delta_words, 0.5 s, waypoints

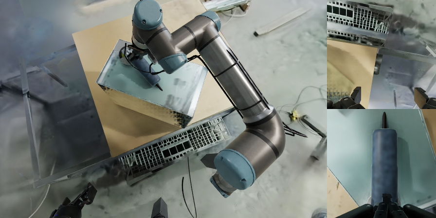R -105 605 430, -22 94 26, -76 0 -65, 0. L -312 652 -123, -22 89 40, -84 3 -54, 88. Camera 1075, 0 96 29, 100 0 0

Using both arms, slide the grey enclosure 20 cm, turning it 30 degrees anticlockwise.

R right 0 L left 6 down 46 away 228 tipaway 6 cw 32 tipright 7
